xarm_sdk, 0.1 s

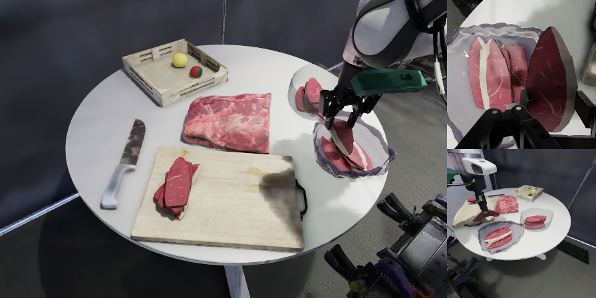R 467 -73 150, -4 2 -100, 49 87 0, 56. Camera 227 501 606, 54 -46 -71, -62 -78 3
arm.set_servo_cartesian([467.1, -72.9, 149.8, 179.9, -2.6, 150.5])
arm.set_gripper_position(537)

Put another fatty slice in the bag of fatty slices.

arm.set_servo_cartesian([459.7, -121.3, 144.7, 180.1, -0.3, 154.1])
arm.set_gripper_position(257)
